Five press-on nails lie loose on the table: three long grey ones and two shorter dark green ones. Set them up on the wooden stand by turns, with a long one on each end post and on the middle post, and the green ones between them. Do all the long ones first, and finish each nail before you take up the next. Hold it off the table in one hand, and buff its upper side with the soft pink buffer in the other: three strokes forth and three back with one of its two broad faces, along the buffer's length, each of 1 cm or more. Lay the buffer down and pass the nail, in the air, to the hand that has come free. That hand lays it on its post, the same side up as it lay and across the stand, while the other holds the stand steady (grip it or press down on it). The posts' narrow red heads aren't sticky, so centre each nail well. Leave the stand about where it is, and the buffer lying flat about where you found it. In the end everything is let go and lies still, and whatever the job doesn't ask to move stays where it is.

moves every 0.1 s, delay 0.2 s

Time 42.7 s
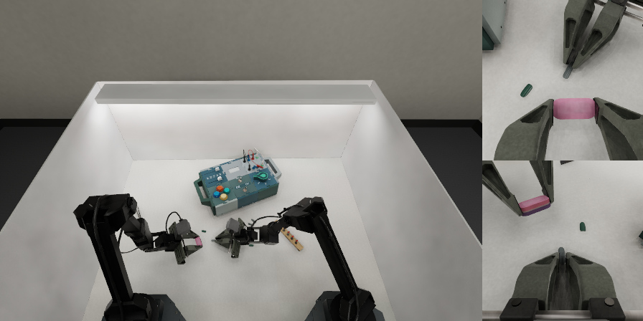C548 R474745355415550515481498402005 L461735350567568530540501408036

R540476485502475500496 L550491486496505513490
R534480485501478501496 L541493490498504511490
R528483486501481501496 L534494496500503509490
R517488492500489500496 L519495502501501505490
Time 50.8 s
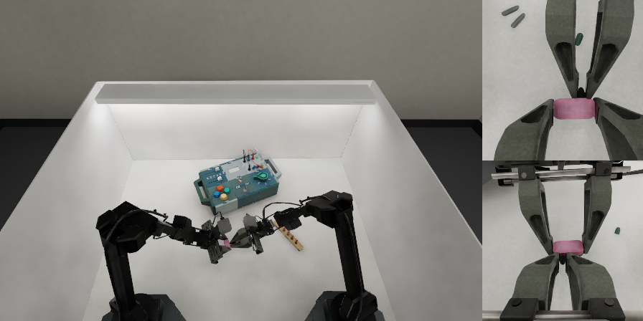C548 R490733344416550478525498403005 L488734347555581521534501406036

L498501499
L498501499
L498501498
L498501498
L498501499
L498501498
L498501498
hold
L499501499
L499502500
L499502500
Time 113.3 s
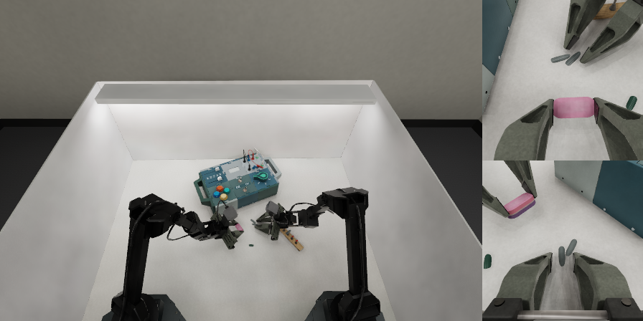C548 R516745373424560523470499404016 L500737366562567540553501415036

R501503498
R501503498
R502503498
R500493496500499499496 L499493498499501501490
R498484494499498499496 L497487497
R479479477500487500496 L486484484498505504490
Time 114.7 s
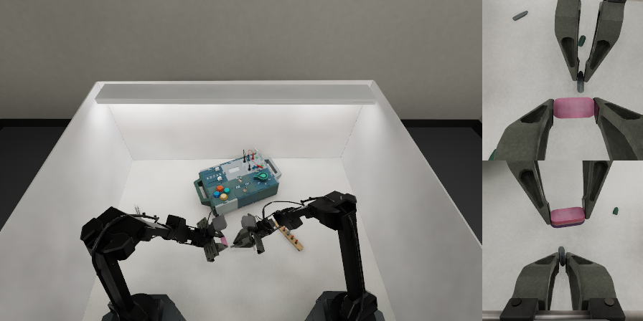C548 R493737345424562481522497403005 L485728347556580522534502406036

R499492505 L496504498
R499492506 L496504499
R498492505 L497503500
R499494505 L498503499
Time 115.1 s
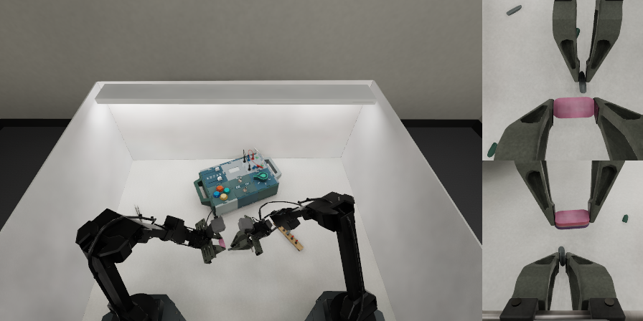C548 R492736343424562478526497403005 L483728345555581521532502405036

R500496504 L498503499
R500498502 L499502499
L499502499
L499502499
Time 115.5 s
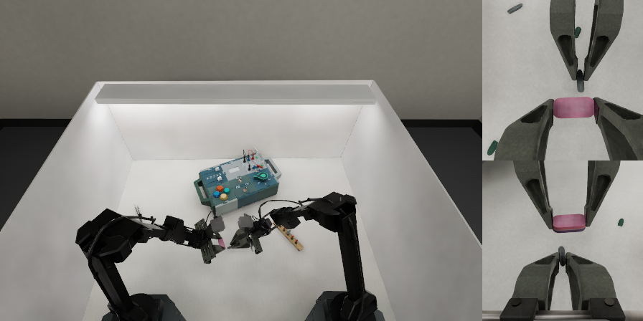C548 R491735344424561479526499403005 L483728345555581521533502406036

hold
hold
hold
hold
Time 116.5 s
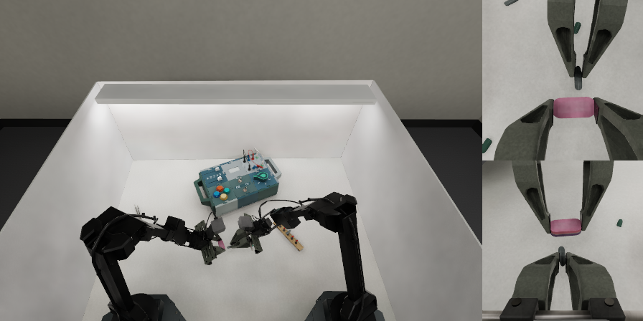C548 R491734344424561479525499403005 L483731345554582520535499406036

L508498504
L507498504
L506497504
L506497503502502500490
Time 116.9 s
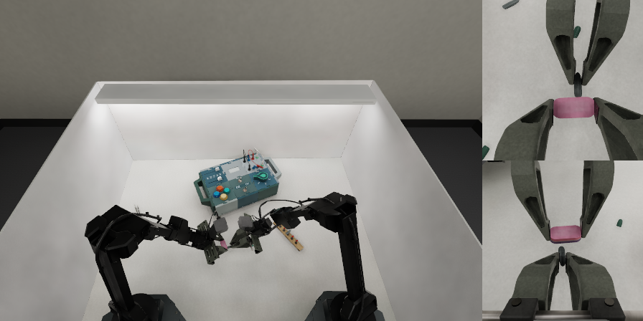C548 R491734344424561479525499403005 L485731345554582520535499406036

L506497503
L506496504502502499490
L504497503
L502498502
hold
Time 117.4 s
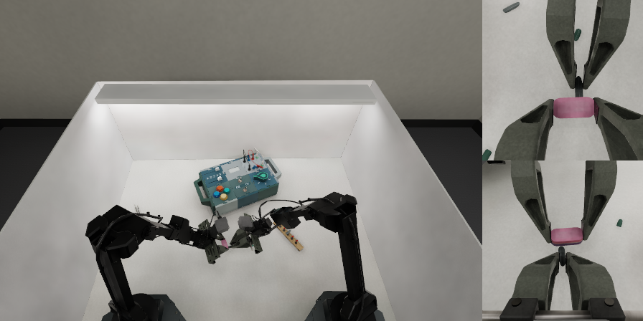C548 R491734344424561479525499403005 L486731346554582520534500406036

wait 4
L501499501
hold
hold
hold
L501500500
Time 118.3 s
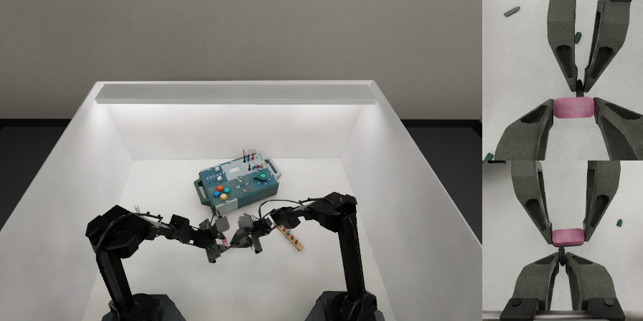C548 R491734344424561479525499403005 L487731346554581520533501406036

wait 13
L500503500
L499505500
L500506500
L500505500
L500505500
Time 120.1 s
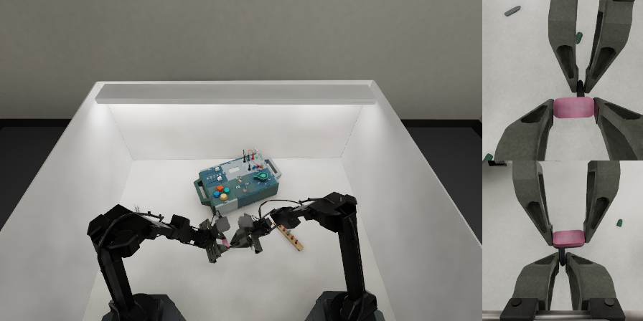C548 R491734344424561479525499403005 L487731347554581520534501406036

L501504500
L500504500
L500503500
L501503498
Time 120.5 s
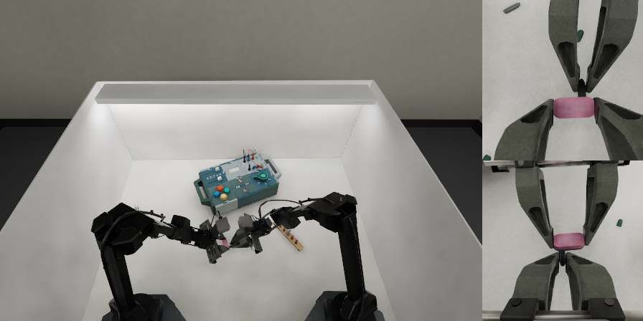C548 R491734344424561479525499403005 L487733347554582520534501406036

L500502500
L500502500
L500503500
L500503499
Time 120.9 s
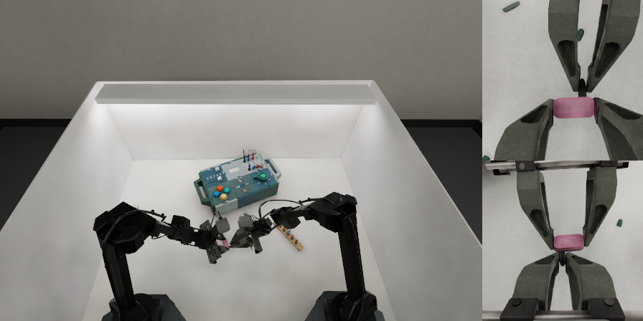C548 R491734344424561479525499403005 L487734347554582520534500406036

L500500500
L500500500
hold
hold
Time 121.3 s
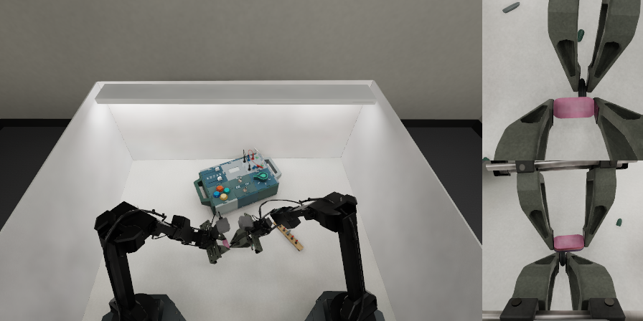C548 R491734344424561479525499403005 L487734347555581520534501406036

hold
L501501496500503500490
L502501493500506500490
L504501488500511500490
L503502484500513500490
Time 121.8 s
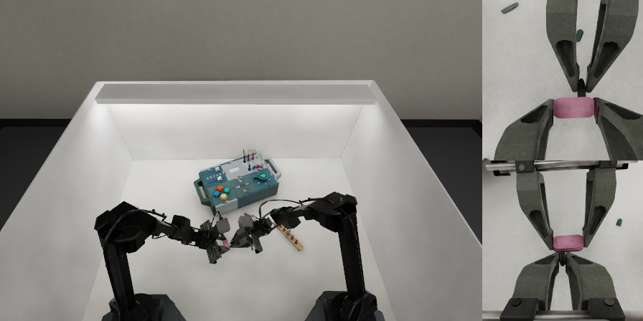C548 R491734344424561479525499403005 L487734347555581520532501405036

L503501486500511500490
L502502488499508500490
L500502497499501500490
L499501503499495500490
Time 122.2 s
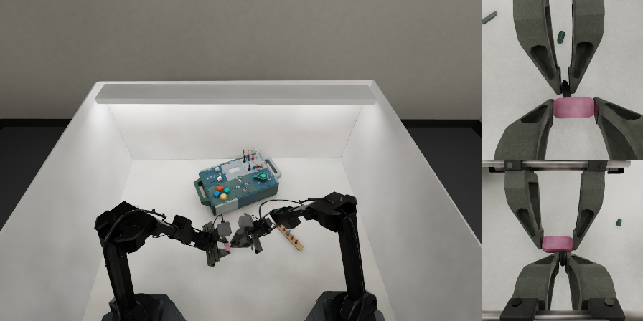C548 R491734344424561479525499403005 L489734343557581513521502402036

L498501508499490500490
L496502512499487500490
L496501510499489500490
L497502507500492501490
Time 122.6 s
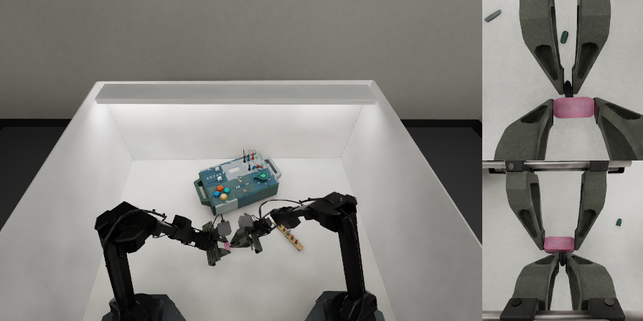C548 R491734344424561480525499403005 L488734345556581516527501404036

L500501500500499500490
L501501494500506500490
L502502488500511501490
L503502484500514500490
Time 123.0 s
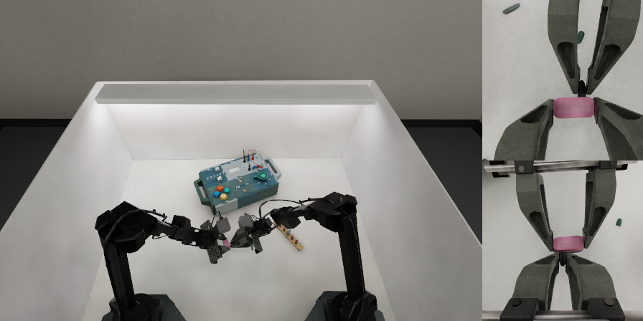C548 R491734344424561480525499403005 L488734347555581520533501406036

L502501486499511500490
L500502488499508500490
L499502497499501500490
L498501503499495500490
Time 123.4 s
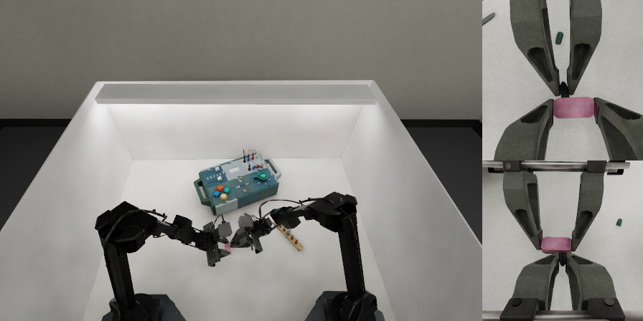C548 R491734344424561479525499403005 L489734343557581513520501402036

L496502508499490501490
L496501513499486500490
L496501511500489500490
L496501508500491500490
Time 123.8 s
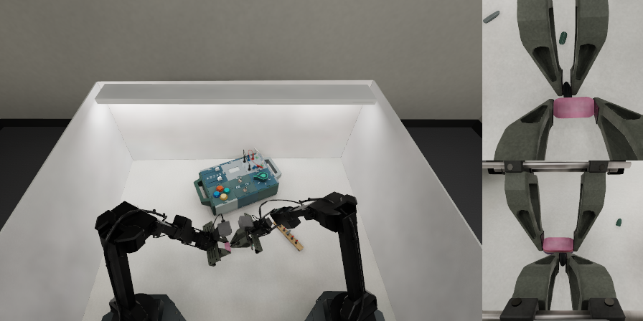C548 R491734344424561480525499403005 L489734344556581516526501403036

L498501500500499501490
L501502492500506501490
L502501487500511500490
L502501484499514500490
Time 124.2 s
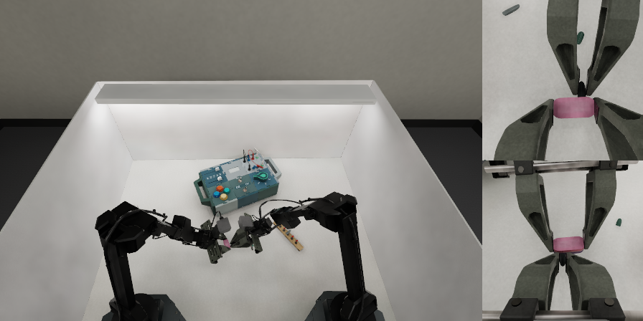C548 R491734344424561479525499403005 L488734347555581520533501406036

L501501486499511500490
L501501489499508500490
L498501498500501500490
L498501504499495500490
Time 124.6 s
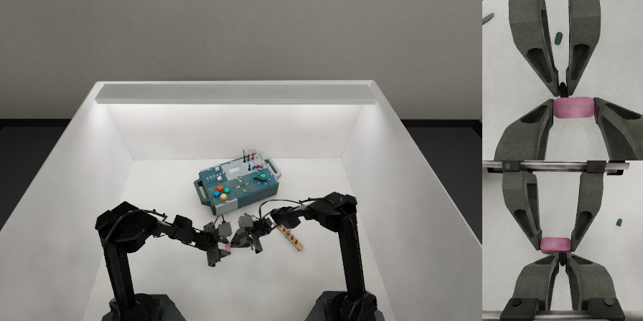C548 R491734344424561479525499403005 L489734343557581512520501402036

L496502509499490500490
L494502513500486501490
L495502511500488500490
L496502507500492500490
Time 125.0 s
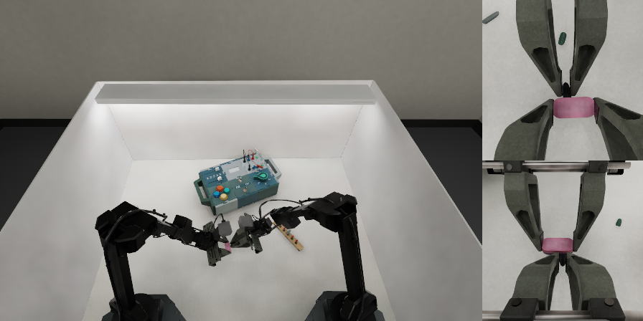C548 R491734344423561480525499403005 L489734344557581514524501403036

L497502502499496500490
L498502499
L498501499
L498502499
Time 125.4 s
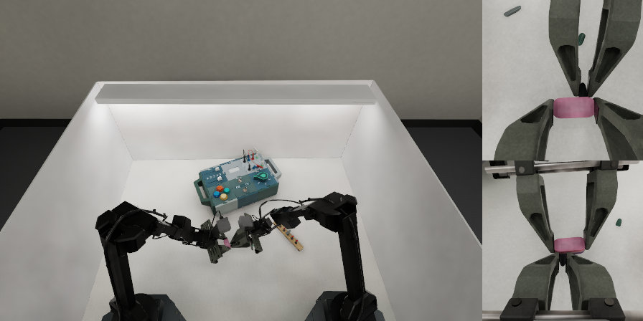C548 R491734344423561480525499403005 L488734347555581521535501406036

L498502498
L498502499
L498501499
L498501499
L498501499
L498501499
L498501499
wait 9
L495495497500498500490
L490489494500497500490
L492490488501492500490
L497492485502488500490
L503496483501488500490
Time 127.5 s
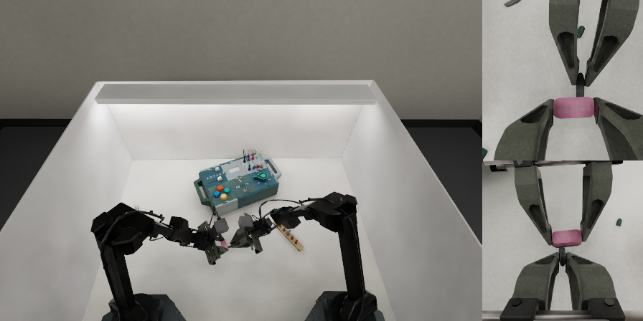C548 R491734344424561479525499403005 L485733346553582522539500408036

L506499483501488499490
L506500486501488499490
L506501486501487499490
L507501486501487499490
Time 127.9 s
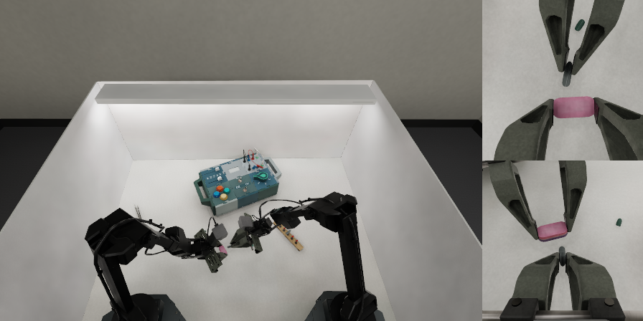C548 R491734344424561479525499403005 L484733340549582530552501415036

L507502485500487499490
L508504484500487499490
L507505483500487499490
L507506481501486499490
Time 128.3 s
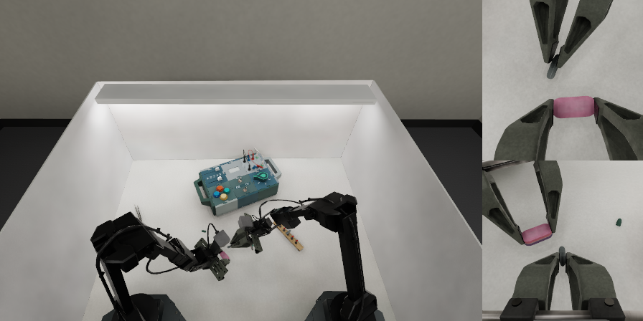C548 R491734344424561480525499403005 L486734335543582538565501424036

L507507480501485500490
L507509478501484500490
L507511477500483500490
L506513483500488500490
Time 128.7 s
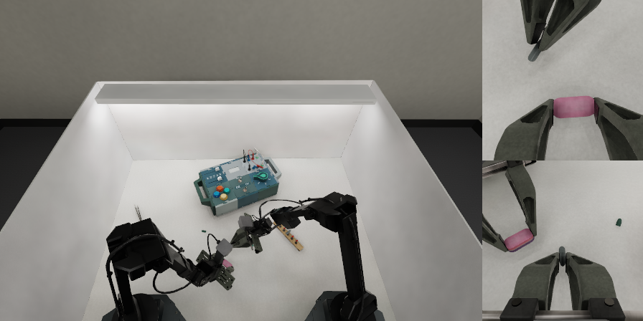C548 R491734344424561480525499403005 L488737329536582545578500437036

L508514489501493499490
L508512497502496499490
L508510499
L508505500
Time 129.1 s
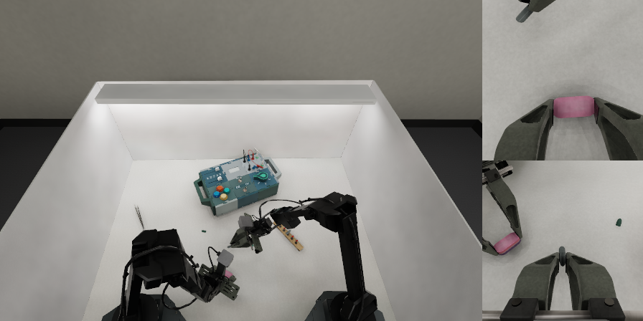C548 R491734344424561479525499403005 L488742323528583549586501449036

L507501500
L507499500
L508498500
L508498499
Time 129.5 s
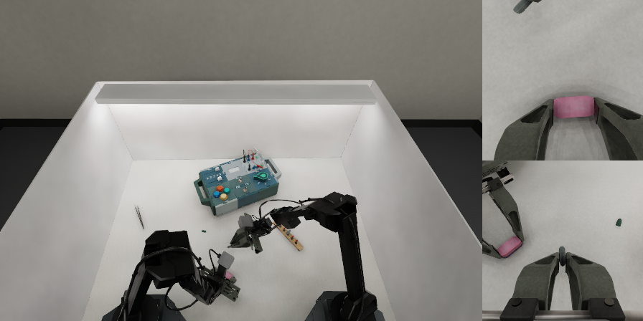C548 R491734344424561479525499403005 L488745323527582550587502451036

L508498499
L506499499
L504499500
hold
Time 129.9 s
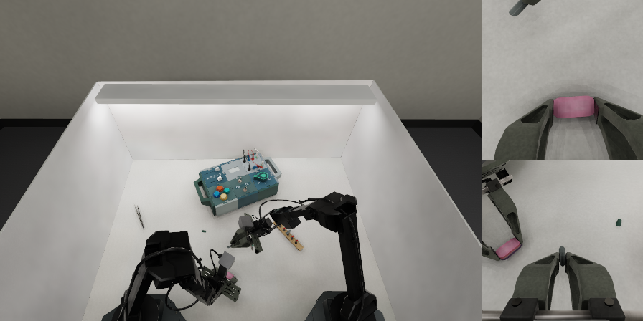C548 R491734344424561479525499403005 L489744323528582550587501450036

hold
hold
L500500500500500500526
L500499500500500499526
L500500500500500500521
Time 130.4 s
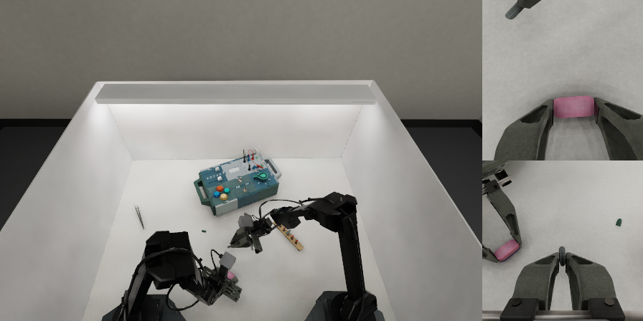C548 R491734344424561479525499403005 L490744323528582550586501450038

hold
hold
hold
hold
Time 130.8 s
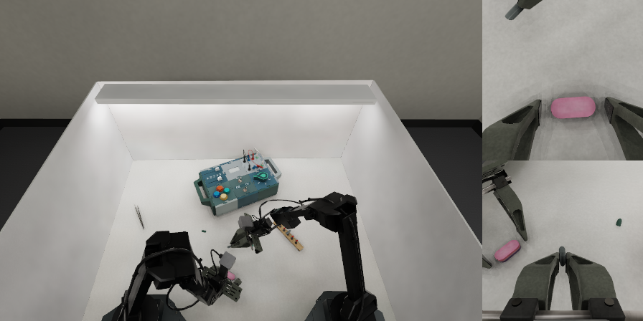C548 R491734344424561479525499403005 L490744323529581550587500450060

L499489500500501500500
L499477502501502499500
L497476508503508497488
L491483513505513496488
L488491518507515495484
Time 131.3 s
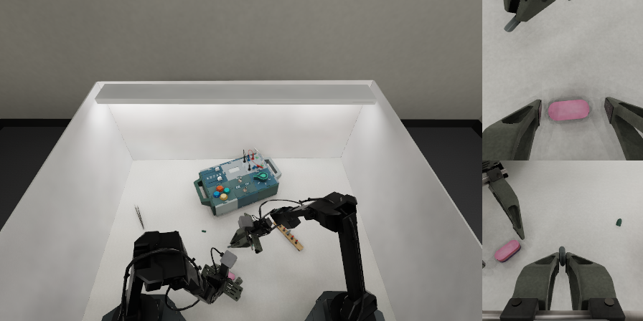C548 R491734344424561479525499403005 L492740323532581550584500446058

L489495519507516493490
L489498517507518493486
L488500516506519493490
L488500515505520493485
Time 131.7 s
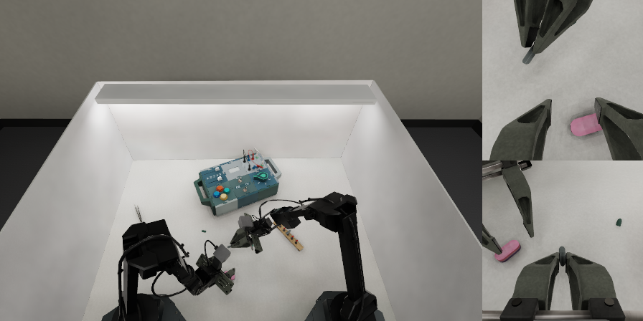C548 R491734344424561479525499403005 L489736330546573550573501432038

L488500514504520492490
L489499514504521491495
L491498515504521490500
L493498518504521489500
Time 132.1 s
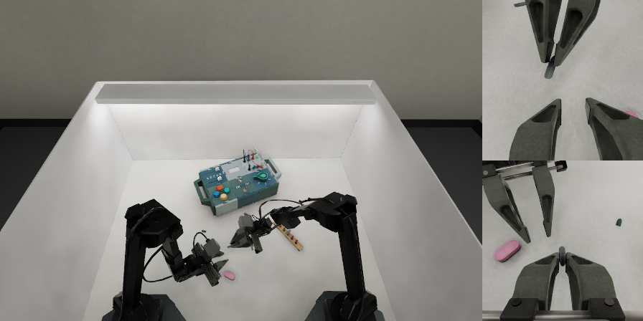C548 R491734344424561479525499403005 L485736336563565542555501416022

L495498519504522489500
L503498514503515492500
L510498509502508496500
L511499501500504498500
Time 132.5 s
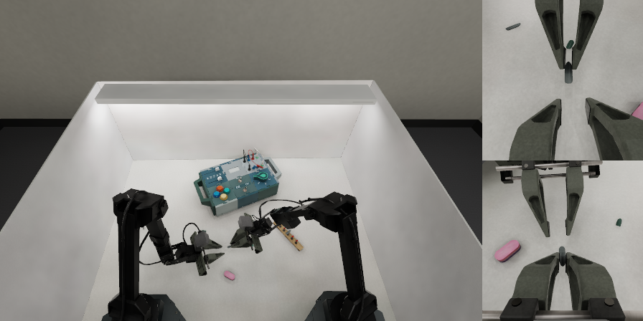C548 R491734344424561479525499403005 L483735343579555528533501406022

L506499500
hold
hold
hold
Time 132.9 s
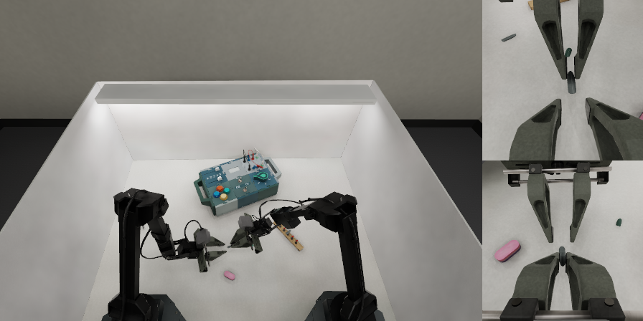C548 R491734344424561479525499403005 L485735344581553524528502404022

hold
hold
hold
hold
L502500502
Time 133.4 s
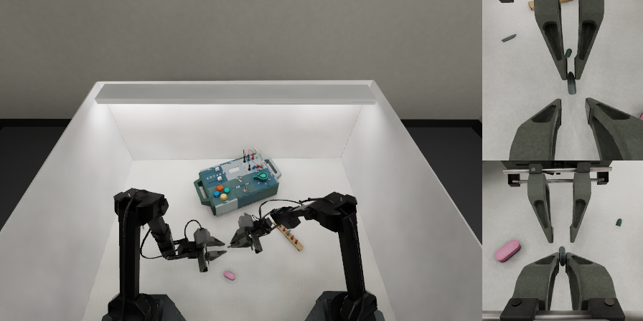C548 R491734344424561479525499403005 L486735344581553524528501404022

L505501502
L507501502
L509501501
L509501500
L508501501
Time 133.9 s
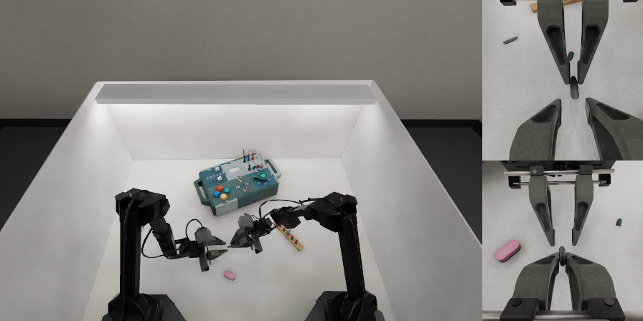C548 R491734344424561479525499403005 L487735345582552525528501404022

L506502500
L504501500
L502501501
L502501500
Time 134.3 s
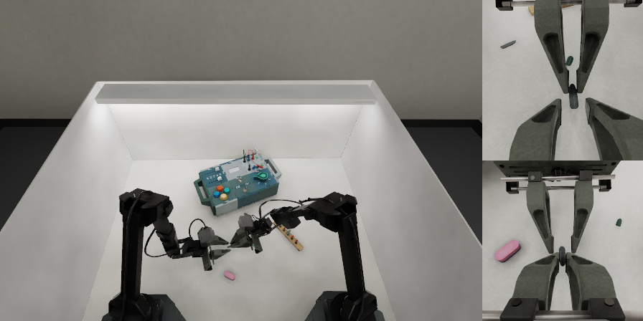C548 R491734344424561479525499403005 L489735345582552525528501404022

L502501499500500501479
L502501499500500501479
L501501499500500501492
hold
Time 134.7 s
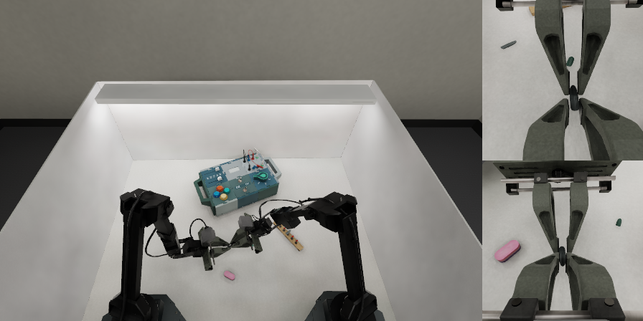C548 R491734344424561480525499403005 L490735346582552525529501404007

hold
hold
hold
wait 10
R500500499500500500514
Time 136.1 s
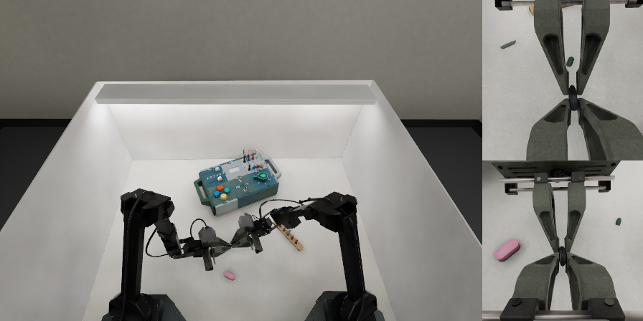C548 R491734345424561480525499403005 L490736346581553525529501404005

R500500499500500500514
R500500499500499500510
R502501501
R502501502
R502501501
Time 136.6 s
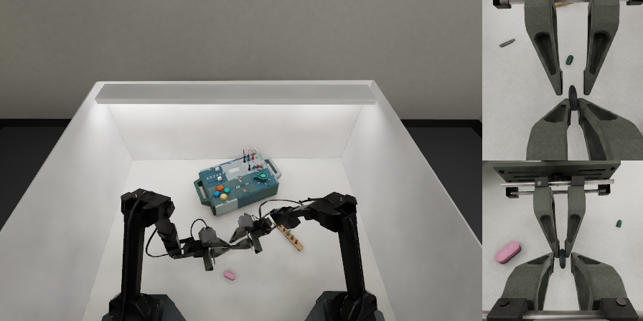C548 R491734344423561479525498403017 L490736345581553525529501404005

R502501502
R510497504 L499497500
R519493505 L498496501
R536491506499508501496 L511494507500496499496
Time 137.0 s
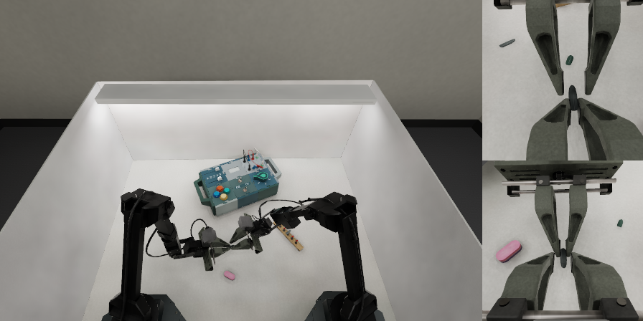C548 R491734344424561478526499403017 L490736345581553525529501404005

R551492505499514501500 L524494512500494500496
R565496502500521501493 L545493519501491500496
R572499500500526502495 L558493525501490500496
R576502497499529502495 L564492529501488499496
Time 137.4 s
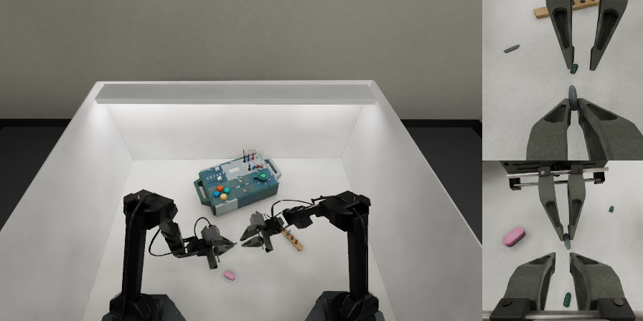C548 R504732346422560486517499401013 L495735348580553529533501406005

R577502496498530502500 L565492530501487500496
R577503495498529502494 L565493531500486500496
R576503495499529503500 L564496531499486500496
R567504494499526503500 L556497528499487499496
